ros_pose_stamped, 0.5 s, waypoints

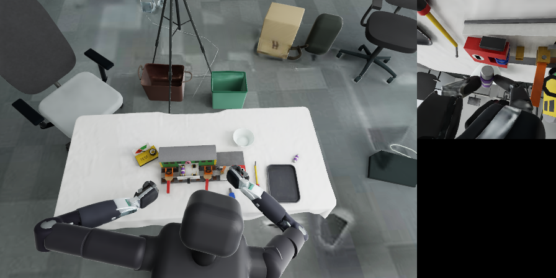R 392 -147 93, 77 -21 -61, 11 98 -19, 17, tips 17 21 127, 21 69 146, 6 39 86, -11 34 83, -29 33 81. L 274 261 150, 80 17 -57, 21 -98 0, 0, tips -34 23 127, -30 57 142, -11 34 85, 6 36 82, 22 39 80. Camera -10 -12 1197, 46 2 -89, 7 -100 2
right_pose: {position: {x: 0.3920, y: -0.1465, z: 0.0933}, orientation: {x: 0.009, y: 0.897, z: -0.111, w: 0.429}}
right_gripper: {position: 0.0169}
right_thumb: {thumb_x: 0.0167, thumb_y: 0.0209, thumb_z: 0.1273}
right_index: {index_x: 0.0208, index_y: 0.0692, index_z: 0.1460}
right_middle: {middle_x: 0.0058, middle_y: 0.0385, middle_z: 0.0864}
right_ring: {ring_x: -0.0113, ring_y: 0.0344, ring_z: 0.0828}
right_little: {little_x: -0.0285, little_y: 0.0326, little_z: 0.0807}
left_pose: {position: {x: 0.2741, y: 0.2611, z: 0.1498}, orientation: {x: -0.881, y: -0.093, z: -0.461, w: 0.049}}
left_gripper: {position: 0.0000}
left_thumb: {thumb_x: -0.0344, thumb_y: 0.0226, thumb_z: 0.1274}
left_index: {index_x: -0.0302, index_y: 0.0574, index_z: 0.1417}
left_middle: {middle_x: -0.0115, middle_y: 0.0343, middle_z: 0.0846}
left_ring: {ring_x: 0.0061, ring_y: 0.0362, ring_z: 0.0825}
left_little: {little_x: 0.0220, little_y: 0.0385, little_z: 0.0796}

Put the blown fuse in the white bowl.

right_pose: {position: {x: 0.5754, y: -0.1786, z: 0.0962}, orientation: {x: 0.152, y: 0.927, z: -0.134, w: 0.314}}
right_gripper: {position: 0.0000}
right_thumb: {thumb_x: 0.0167, thumb_y: 0.0202, thumb_z: 0.1273}
right_index: {index_x: 0.0208, index_y: 0.0690, index_z: 0.1460}
left_pose: {position: {x: 0.2744, y: 0.2613, z: 0.1498}, orientation: {x: -0.881, y: -0.093, z: -0.461, w: 0.049}}
left_thumb: {thumb_x: -0.0343, thumb_y: 0.0224, thumb_z: 0.1275}
left_index: {index_x: -0.0301, index_y: 0.0570, index_z: 0.1415}
left_ring: {ring_x: 0.0061, ring_y: 0.0362, ring_z: 0.0823}
